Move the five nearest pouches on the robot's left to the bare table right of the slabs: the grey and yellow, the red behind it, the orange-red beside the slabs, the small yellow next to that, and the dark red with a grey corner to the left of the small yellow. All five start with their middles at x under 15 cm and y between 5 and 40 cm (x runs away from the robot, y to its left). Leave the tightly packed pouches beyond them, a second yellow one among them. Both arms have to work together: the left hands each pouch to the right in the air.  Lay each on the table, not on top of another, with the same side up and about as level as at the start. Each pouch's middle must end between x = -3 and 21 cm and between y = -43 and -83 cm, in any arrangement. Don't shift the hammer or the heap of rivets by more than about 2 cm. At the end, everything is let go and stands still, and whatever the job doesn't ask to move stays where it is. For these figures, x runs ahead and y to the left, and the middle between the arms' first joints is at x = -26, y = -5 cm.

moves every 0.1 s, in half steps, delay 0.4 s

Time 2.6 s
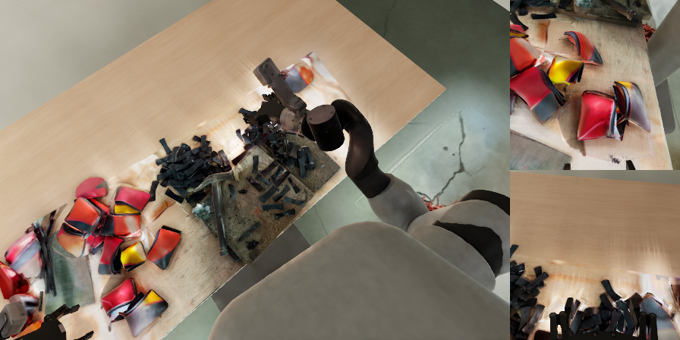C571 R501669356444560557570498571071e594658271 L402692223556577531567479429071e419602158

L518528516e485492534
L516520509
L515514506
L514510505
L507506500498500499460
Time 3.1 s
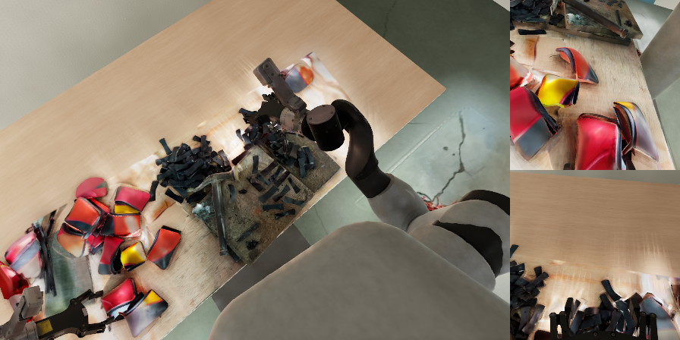C571 R501669356444560557570498571071e594658271 L410699229566570529562472427071e414603168

L504502501498500499460
L503502500500500500460
L502502501500500500460
L501502498500500500460
L501502498500500500460
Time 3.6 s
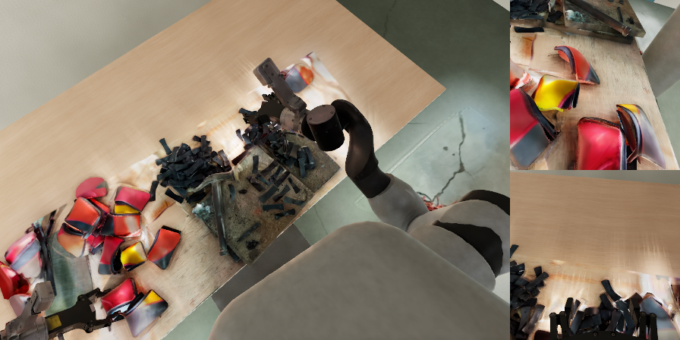C571 R501669356444560557570498571071e594658271 L412701230566570529562472427049e413603170

R502498494500494500500 L492500504
R504496488500488500500 L483498510
R507494483501480498500 L469480519
R509494477503472500500 L457464526
R512494477504470498500e583446543 L468426524
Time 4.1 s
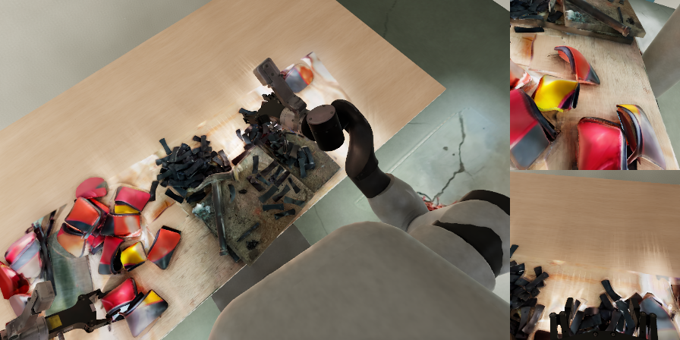C571 R501669355443560556569498572071e596657272 L412701230566569529562472426049e413603170

R515496476502468497500e580440546 L483398517505500504490
R514494478502466497500 L518396533508502506490
R514496481502468497500 L551408556508504506490
R513498482502470497500 L581440579511506505490
R513500482502468497500 L590466590513504507490
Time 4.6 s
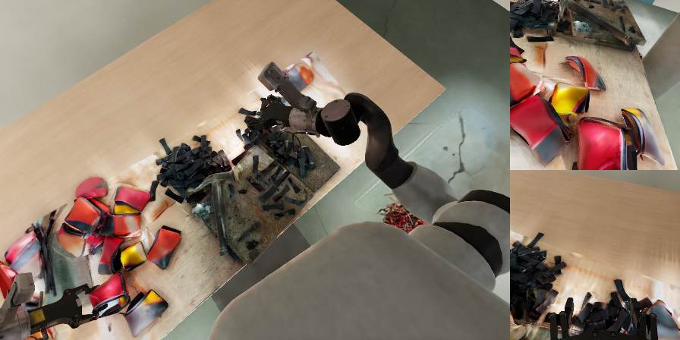C571 R501667349430559541549497587071e610648279 L406688233566570529562472426049e412599171

R513498482502468497500 L599482589511506505490
R513498482502470497500 L600484587511506505490
R510498483502468497500 L603486589511506505490
R512498484502468497500 L603488589511506505490
R511496485504468498500 L604488588510508507490
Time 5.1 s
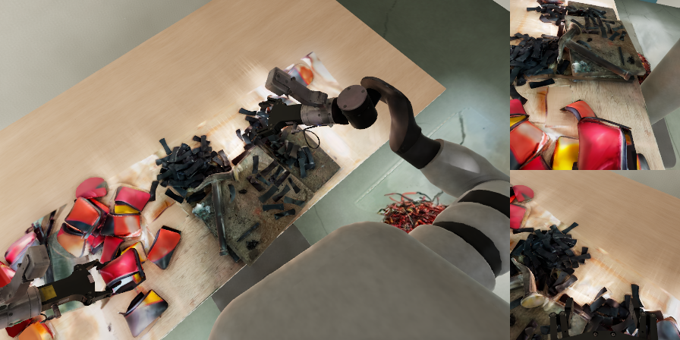C571 R503665343422559519520495598071e621635288 L425676252562571533562481424049e413592168

R510496483503468500500 L604488585510508507490
R510496483501468498500 L606488586511508505490
R509494484502468497500 L604490588511506505490
R508492486504468498500 L604490588509506504490
R507492483503470500500 L604488585508508506490
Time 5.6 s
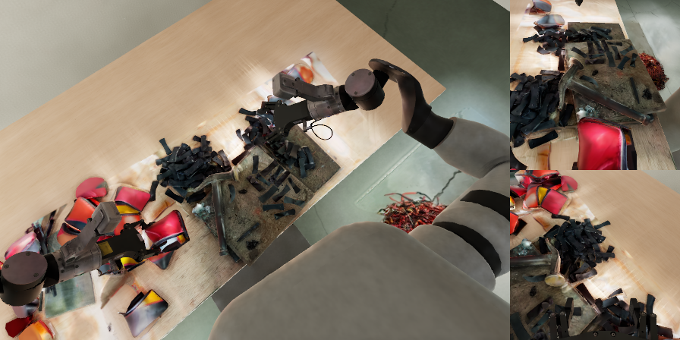C571 R505664337420560496490494599071e625625295 L450674275558572537560492420049e410593179

R508492481503470500500 L597488580508506506490e508532592
R510492480503468500500 L594488578508506503490e514538587
R508490481503470500500 L582492567506504502490
R506490482503474500500e488482526 L570492560506502502490
R502490484502486501500e502472518 L556494548
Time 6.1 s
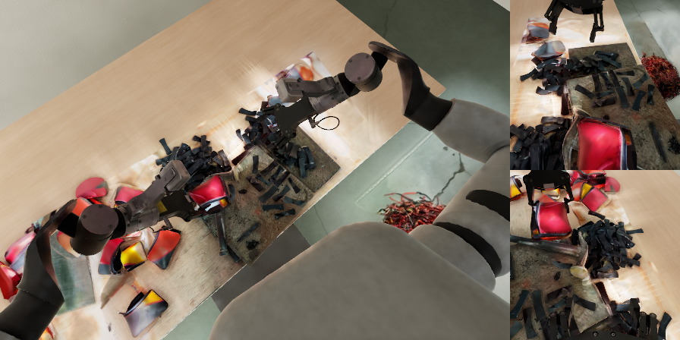C571 R508662330425561473461493592071e623620302 L474672297555573540557502418049e409596201

R505494489 L547494541
R505496489 L532494531
R505498489 L522494524
R502498494e506480505 L509496511
Re503484507 L504498505
